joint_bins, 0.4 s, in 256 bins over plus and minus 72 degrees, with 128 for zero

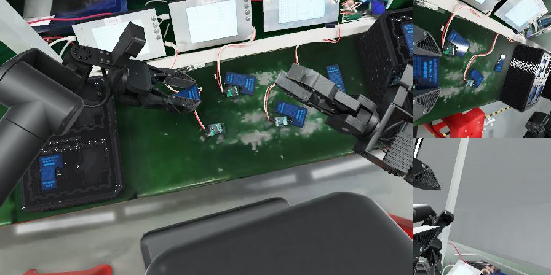R joints 38 -35 -13 -121 -110 35 30, 342 -156 274, 65 73 21, 23 8 -97, 54. L joints -42 39 -58 -92 33 31 -58, 397 2 118, -18 -82 -54, -95 0 31, 51. Camera 151 26 850, 20 -4 -98, -22 -98 0

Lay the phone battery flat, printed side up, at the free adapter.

128 128 128 128 128 128 128 128 117 121 108 130 97 118 126 85
